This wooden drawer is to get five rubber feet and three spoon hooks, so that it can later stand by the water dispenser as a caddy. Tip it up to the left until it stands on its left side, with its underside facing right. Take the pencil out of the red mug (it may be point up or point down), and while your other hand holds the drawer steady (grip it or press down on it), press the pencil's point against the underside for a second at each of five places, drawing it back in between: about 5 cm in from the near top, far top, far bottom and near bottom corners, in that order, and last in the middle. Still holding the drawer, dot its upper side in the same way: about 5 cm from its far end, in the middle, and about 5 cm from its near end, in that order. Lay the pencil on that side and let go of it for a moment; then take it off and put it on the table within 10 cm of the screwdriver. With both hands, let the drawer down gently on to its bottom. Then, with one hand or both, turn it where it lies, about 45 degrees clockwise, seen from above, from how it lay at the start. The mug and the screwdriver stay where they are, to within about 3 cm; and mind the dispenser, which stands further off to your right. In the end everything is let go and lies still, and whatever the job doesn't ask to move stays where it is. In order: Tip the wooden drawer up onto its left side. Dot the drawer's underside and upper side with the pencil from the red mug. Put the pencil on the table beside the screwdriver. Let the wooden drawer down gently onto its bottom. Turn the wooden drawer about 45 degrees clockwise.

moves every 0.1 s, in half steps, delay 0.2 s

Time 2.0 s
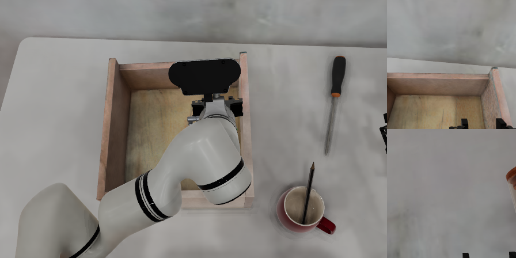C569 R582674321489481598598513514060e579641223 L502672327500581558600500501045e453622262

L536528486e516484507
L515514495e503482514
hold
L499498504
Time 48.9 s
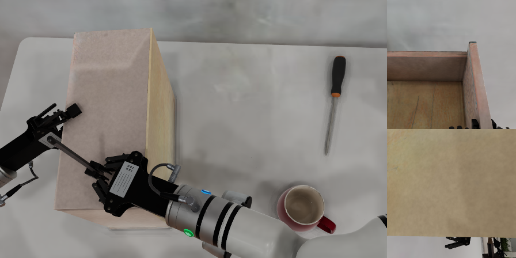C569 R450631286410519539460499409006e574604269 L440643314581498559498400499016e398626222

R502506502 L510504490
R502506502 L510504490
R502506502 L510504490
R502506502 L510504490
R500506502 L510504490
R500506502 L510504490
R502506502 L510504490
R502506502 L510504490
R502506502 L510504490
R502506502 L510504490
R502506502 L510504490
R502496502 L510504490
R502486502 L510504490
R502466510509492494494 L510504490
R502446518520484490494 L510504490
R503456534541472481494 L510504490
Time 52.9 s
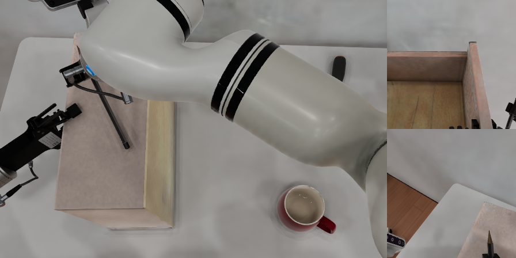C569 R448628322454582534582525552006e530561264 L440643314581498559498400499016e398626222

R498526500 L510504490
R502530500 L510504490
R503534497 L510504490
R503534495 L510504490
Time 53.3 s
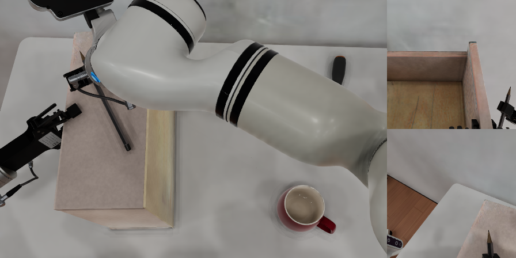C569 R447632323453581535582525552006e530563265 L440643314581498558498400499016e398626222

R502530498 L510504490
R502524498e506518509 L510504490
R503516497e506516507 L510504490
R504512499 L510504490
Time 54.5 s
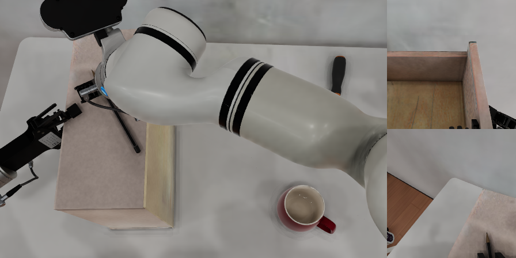C569 R448638322454582534582524552022e531565266 L440643314581498558498400499016e398626222

R514472479512500487500 L508504490
R519480465518496480500 L508504490
R525488462522498477500 L510504490
R517490464519496482500 L510504490
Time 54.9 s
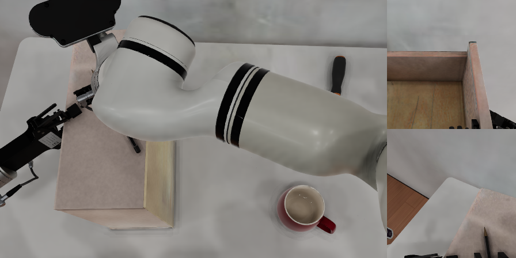C569 R452636318462584540584514552027e531560264 L440643314581498558498400499016e398626222

R509488476514496487500e496488493 L510504490
R504490491507496494500e500504502 L508504490
L508504490
R498496502 L510504490
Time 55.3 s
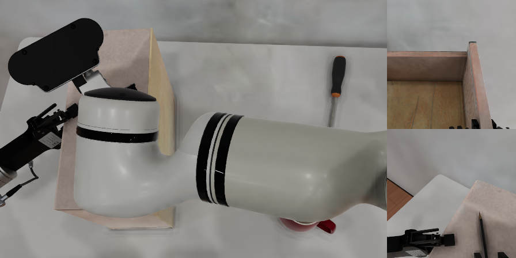C569 R455635312470583546584501554027e530555261 L440643314581498558498400499016e398626222

R496492501 L510504490
R496492501 L510504490
R496494501 L508504490
R496496501 L508504490
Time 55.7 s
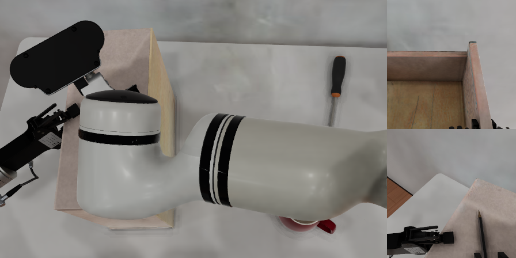C569 R455635313470583546584501554027e530555261 L440643314581498558498400499016e398626222

R498498500 L510504490
L510504490
L510504490
L508504490
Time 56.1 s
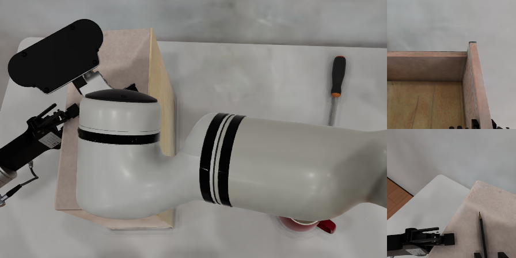C569 R455635313469583546584501555027e530555261 L440643314581498558498400499016e398626222

L508504490
R500506500 L508504490
R500512500 L510504490
R502516500 L510504490
R503518497 L508504490
R503518497 L508504490
R502518498e503522512 L508504490
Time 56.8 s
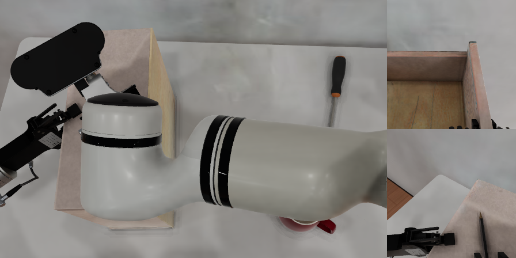C569 R455637313469583547584501554027e530556262 L440643314581498558498400499016e398626222

R502516500e503524514 L510504490
R504518499 L510504490
R503516497 L510504490
R501514496 L508504490
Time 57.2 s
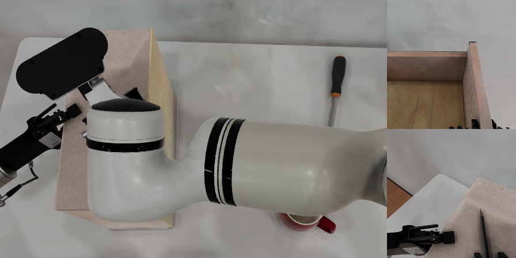C569 R455639313469583547584501554027e531558263 L440643314581498558498400499016e398626222

R502514498 L508504490
R502514498 L508504490
R500500500 L510504490
R500500500500500500500 L510504490
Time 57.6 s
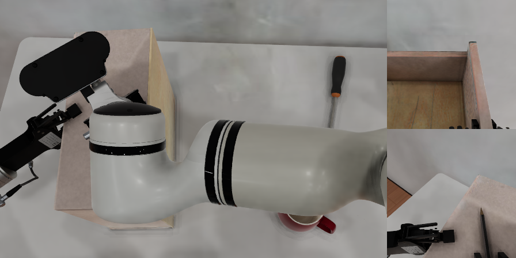C569 R454639313468582547584501554027e531558264 L440643314581498558498400499016e398626222

L510504490
L510504490
R500504500500500500485 L510504490
R500506500500500500485 L510504490
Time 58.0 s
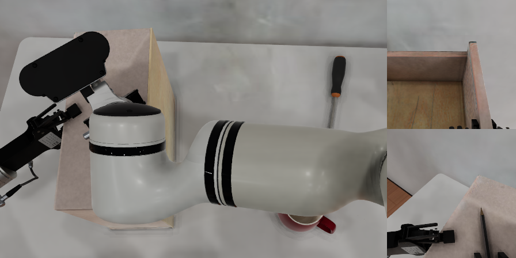C569 R454639313468582547584501554028e531559264 L440643314581498558498400499016e398626222

R502506500500500500478 L510504490
R502506498500500500485 L510504490
R500504500500500500494 L510504490
R500504500500500500494 L510504490
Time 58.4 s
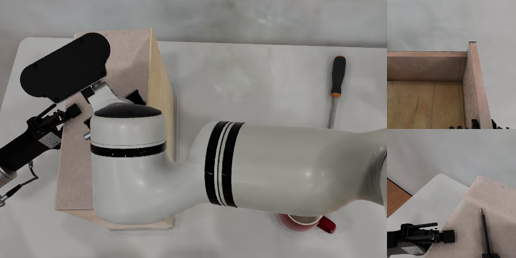C569 R454640313468582547584501554007e531559264 L440643314581498558498400499016e398626222

R502504500500500500494 L510504490
L510504490
L510504490
L510504490
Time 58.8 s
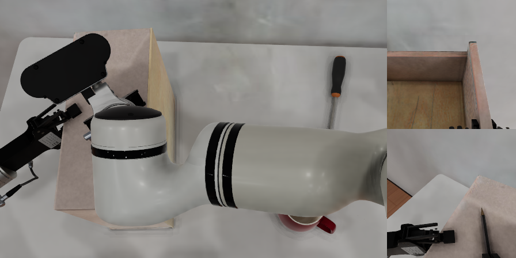C569 R454640313468582548584501555007e531558264 L440643314581498558498400499016e398626222

L510504490
L510504490
R502494500 L510504490
R502484500 L510504490
R509462502498502500494 L510504490
R513442505500504500494 L510504490
R566460521500518502494 L510504490
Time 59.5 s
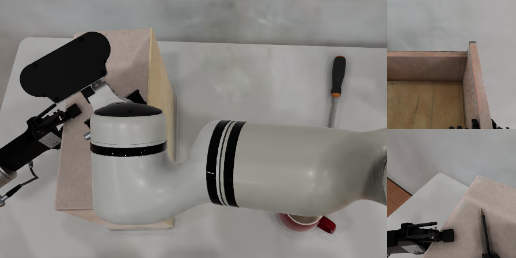C569 R455637312469583546584501555007e533557264 L440643314581498558498400499016e398626222

R613486529500526502494 L510504490
R639518538500530500494 L510504490
R633534537500530502494e583506525 L510504490
R624556535500528498494e572530530 L510504490
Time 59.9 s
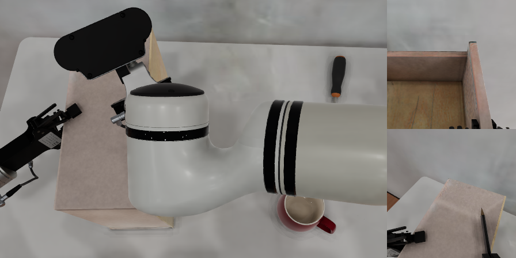C569 R474634317476583551592503539007e543553265 L440643314581498558498400499016e398626222

R620572536500528498494 L510504490
R611584533498528498494 L510504490
R605590533498526498494 L510504490
R597596532500524498494e546580525 L510504490
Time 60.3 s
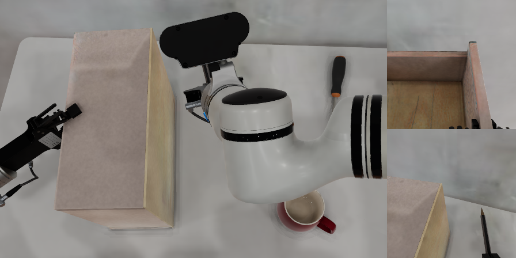C569 R499648324488583554598502519007e556559270 L440643314581498558498400499016e398626222

R594602529500524498494e546596525 L510504490
R596610529500526498494 L510504490
R593610531500526498494 L510504490
R586608531500524498494 L510504490
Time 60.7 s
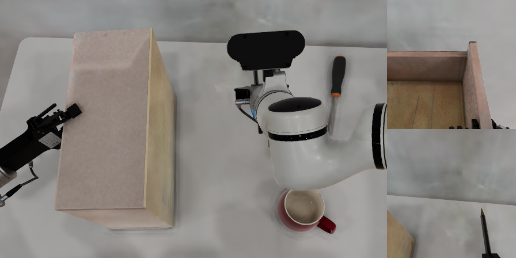C569 R519668332499583556600501500007e564574274 L440643314581498558498400499016e398626222

R584608531500524500494e527606492 L510504490
R582612532500524500494e521616485 L510504490
R588618528498528498494 L510504490
R564600521498520500494 L510504490
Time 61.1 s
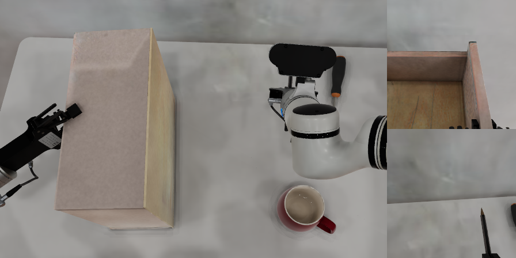C569 R538690340510582556598500482007e567591273 L440643314581498558498400499016e398626222

R542582516500514500494 L510504490
R522562508500508500494e485566477 L510504490
R506548501e489556476 L508504490
R503544495 L508504490
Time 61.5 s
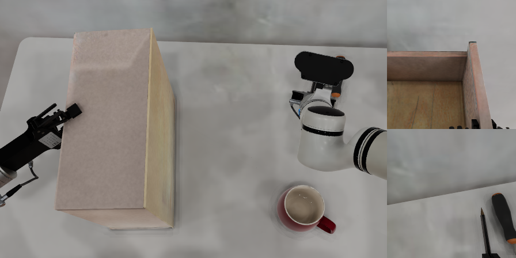C569 R548707345517582555596500471007e564607269 L440643314581498558498400499016e398626222

R499538496 L510504490
R493526497 L510504490
R495518497 L510504490
R498510498 L508504490
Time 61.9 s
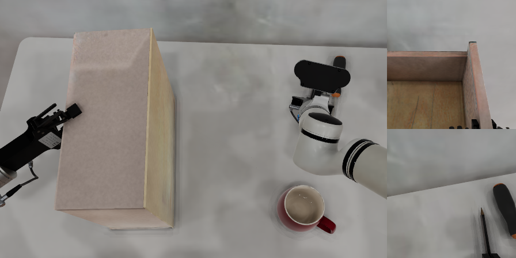C569 R548714344517582554596500471007e562613267 L440643314581498558498400499016e398626222

R500504498 L508504490
R500498500500500500515 L510504490
R500494500500500500515 L510504490
R502494502500500500511e507506496 L510504490
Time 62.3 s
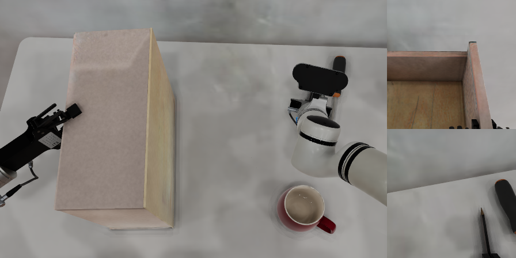C569 R548715344517583554596500471009e561615266 L440643314581498558498400499016e398626222

R501496504e505508495 L510504490
L510504490
L508504490
L508504490
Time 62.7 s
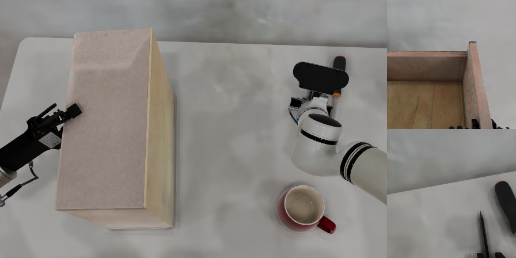C569 R548714344517583554596500471020e562615266 L440643314581498558498400499016e398626222

L510504490
L510504490
L510504490
L508504490
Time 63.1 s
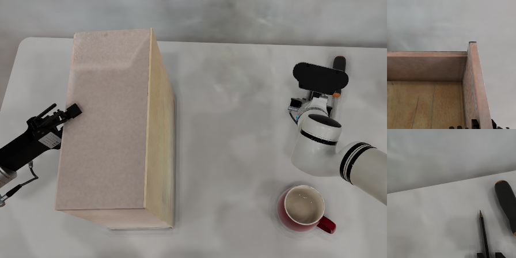C569 R548714344517583554596500471020e562615266 L440643314581498558498400499016e398626222

L508504490
L510504490
R502492500 L510504490
R502482500 L510504490
R502458502 L508504490
R502440502 L508504490
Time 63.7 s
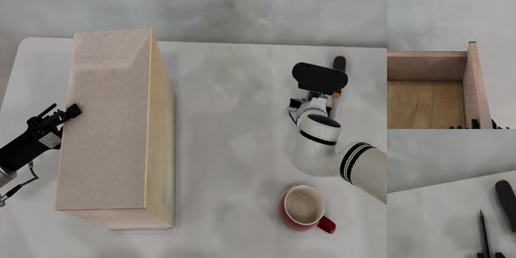C569 R548713344516583554596500471020e564613266 L440643314581498558498400499016e398626222

R483430485501496512480 L510504490
R466428464501494522480 L510504490
R450432439499490533491 L510504490
R436434422499486541500 L508504490
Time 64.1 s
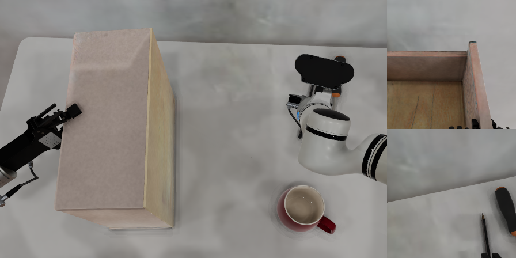C569 R542700339507584554596508473000e575607267 L440643314581498558498400499016e398626222

R430438413497484546500 L508504490
R430440413497484546500 L510504490
R430442413497486546500 L510504490
R428442411497486546500 L510504490
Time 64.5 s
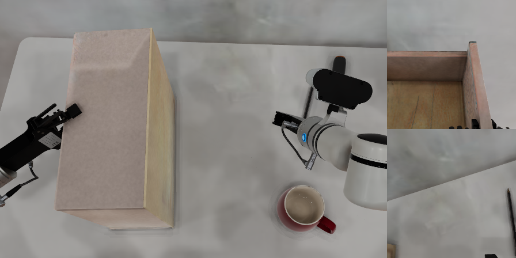C569 R526687321474582551591539484000e593603260 L440643314581498558498400499016e398626222

R425442410497486546500 L508504490
R425442408498486547500 L508504490
R423442408498486547500 L510504490
R423444408495484546500 L510504490
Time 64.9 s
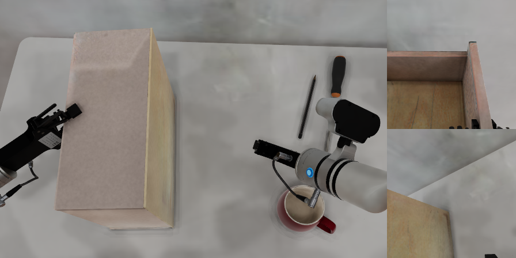C569 R507673300439565544571570494000e605606247 L440643314581498558498400499016e398626222

R421442408496484548500 L510504490
R419440407496484548500 L508504490
R418440405496486548500 L508504490
R416436405496484548500 L510504490
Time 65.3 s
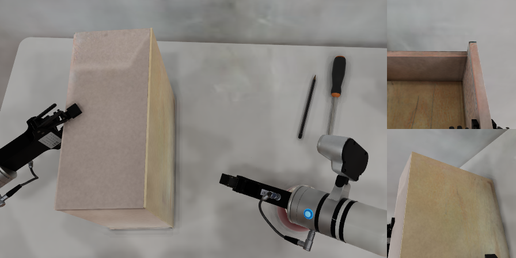C569 R492662284418545536547588498000e608613237 L440643314581498558498400499016e398626222

R410448425496488540500 L510504490
R407460446498492531500 L510504490
R403476468498494519500 L508504490
R405486486498498509500 L508504490
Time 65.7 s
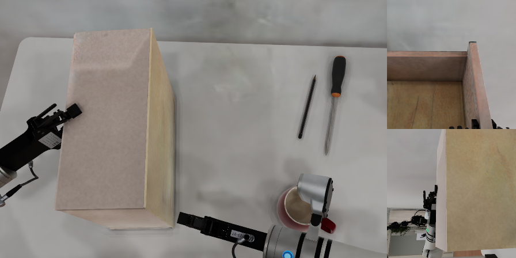C569 R474652268406520528521598500000e602624231 L440643314581498558498400499016e398626222

R411490496 L508504490
R416492501 L510504490
R445496510 L510504490
R470494513 L510504490
